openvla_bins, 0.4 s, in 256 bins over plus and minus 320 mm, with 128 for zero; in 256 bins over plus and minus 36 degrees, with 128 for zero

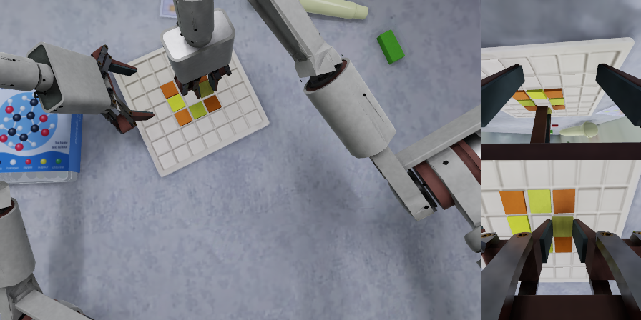R -64 -130 576, -7 11 99, 89 -44 11, 24. L -178 -120 587, 39 -7 92, -37 -93 8, 78. Camera 587, 6 -11 -99

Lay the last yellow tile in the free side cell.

128 128 129 128 128 130 112 128 128 128 128 128 128 255
